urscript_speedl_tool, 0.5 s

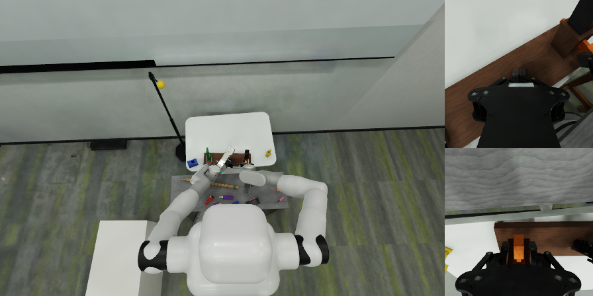R 121 1314 429, 2 87 49, -100 0 4, 25. L 26 1344 468, 39 73 56, 82 0 -57, 1. Camera 1368, -2 93 38, 100 2 0

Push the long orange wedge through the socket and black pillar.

speedl(in_tool([-0.005, -0.018, -0.085, -0.01, 0.00, 0.00]), a=5) # right
rq_move(160) # right
speedl(in_tool([0.028, 0.002, -0.078, -0.05, 0.04, 0.08]), a=5) # left
rq_move(246) # left
